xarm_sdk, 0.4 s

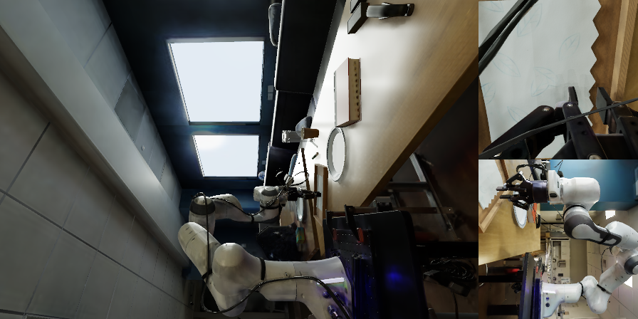R 343 528 38, 0 -1 -100, -35 -94 1, 25. Camera 147 -866 408, 27 96 4, 1 4 -100
arm.set_servo_cartesian([343.3, 528.3, 37.8, 179.5, 0.0, -20.7])
arm.set_gripper_position(240)

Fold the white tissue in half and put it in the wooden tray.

arm.set_servo_cartesian([347.4, 540.8, 128.7, 179.8, 0.3, -20.3])
arm.set_gripper_position(658)
